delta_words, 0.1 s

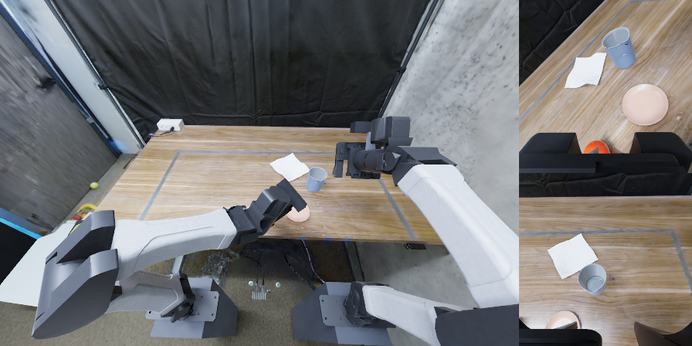R 280 420 382, 0 67 74, 100 2 -3, 74. L 41 527 329, 40 53 75, 63 43 -65, 18. Camera 636, 0 73 68, 100 0 0

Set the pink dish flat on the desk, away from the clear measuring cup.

L right 31 down 23 near 7 tipaway 4 cw 6 tipleft 5 open 1
